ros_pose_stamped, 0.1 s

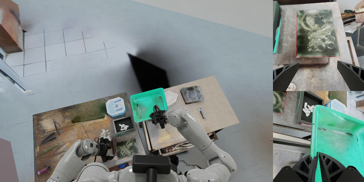R 404 -47 177, 29 52 -81, 79 36 51, 2. L 197 205 57, 13 -48 -87, -96 -27 0, 79. Camera -2 55 1241, 48 1 -88, 5 -100 2
right_pose: {position: {x: 0.4038, y: -0.0466, z: 0.1767}, orientation: {x: -0.475, y: -0.823, z: -0.311, w: 0.005}}
right_gripper: {position: 0.0020}
left_pose: {position: {x: 0.1972, y: 0.2054, z: 0.0568}, orientation: {x: 0.771, y: -0.582, z: 0.205, w: 0.156}}
left_gripper: {position: 0.0792}

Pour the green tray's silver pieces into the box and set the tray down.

right_pose: {position: {x: 0.4026, y: -0.0528, z: 0.1705}, orientation: {x: -0.479, y: -0.823, z: -0.305, w: 0.012}}
right_gripper: {position: 0.0000}
left_gripper: {position: 0.0781}
